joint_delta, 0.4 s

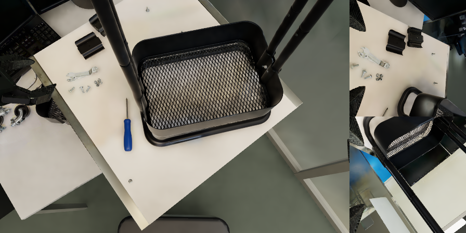R joints 15 -27 -52 -125 -9 -6 71, 401 -383 243, 81 55 -19, 47 -43 77, 95. L joints -27 52 0 -108 15 64 -62, 547 338 112, 55 -51 -66, -69 -72 -1, 90. Camera 226 -4 806, 29 1 -96, 2 -100 0

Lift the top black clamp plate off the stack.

R487492525493523473487500 L439485434560482467494501
